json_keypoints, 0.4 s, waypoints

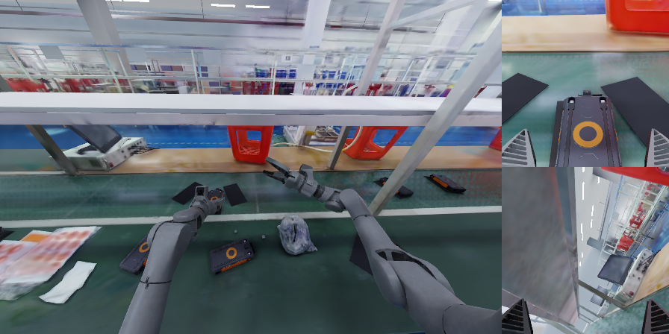R 610 -59 266, 43 88 22, 47 -1 -88, 119. L 580 220 71, 83 3 -55, 4 -100 0, 119. Base. Camera 49 24 639, 83 -2 -56, -1 -100 2
{"right": {"points": [558.8, -163.9, 239.8, 577.1, -58.3, 327.8, 642.7, -59.0, 205.1]}, "left": {"points": [479.9, 216.4, 138.0, 582.3, 150.7, 71.2, 577.2, 289.7, 71.7]}, "base": [0.0, 0.0, 0.000]}

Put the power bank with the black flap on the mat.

{"right": {"points": [558.8, -164.0, 239.7, 577.0, -58.5, 328.1, 642.9, -59.2, 204.7]}, "left": {"points": [551.3, 218.3, 97.9, 642.5, 152.3, 16.8, 636.6, 291.7, 16.7]}}
